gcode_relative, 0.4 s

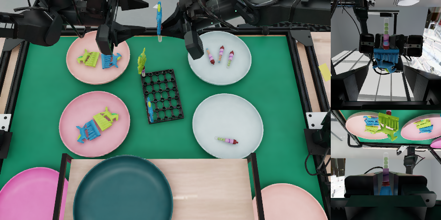R 223 -11 208, -6 91 -40, -100 -7 -1, 10. L 225 34 252, -8 -100 0, 100 -8 0, 67. Camera -220 -14 749, 39 -1 -92, -1 -100 0

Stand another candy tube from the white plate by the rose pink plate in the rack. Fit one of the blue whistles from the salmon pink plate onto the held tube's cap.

T1 G91 G1 X0.0 Y0.0 Z0.0 A0.0 B0.0 C0.0 S0.0
T2 G91 G1 X2.1 Y22.2 Z-0.6 A0.8 B-0.3 C-0.1 S68.2
